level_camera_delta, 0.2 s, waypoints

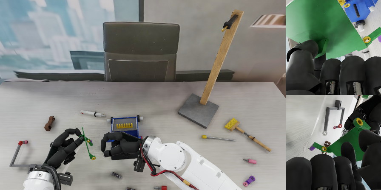R -134 564 272, -90 -5 -44, 40 -47 -79, 15, tips -13 -135 189, -5 -155 188, -19 -117 104, -8 -115 99, 5 -116 88. L -217 541 319, 78 -26 57, -41 47 78, 3, tips -8 151 192, -7 157 185, -13 122 113, 1 121 103, 13 122 90. Camera 695, 0 73 69, 100 0 0

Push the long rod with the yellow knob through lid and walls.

R504501502500500500503t500500500i500500500r500500500 L500500500500499501497t500500500
